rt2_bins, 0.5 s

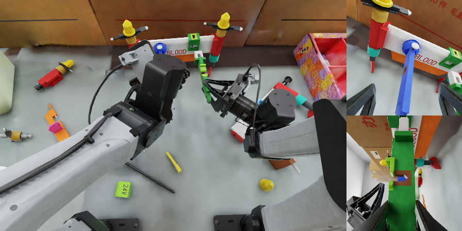R 367 -100 144, 65 76 -1, -1 0 -100, 29. L 395 40 185, 91 4 -41, 22 -89 40, 76. Camera 80 6 553, 43 -1 -90, -3 -100 0

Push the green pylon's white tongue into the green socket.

0 128 128 128 128 128 128 255 151 140 138 63 109 153 56
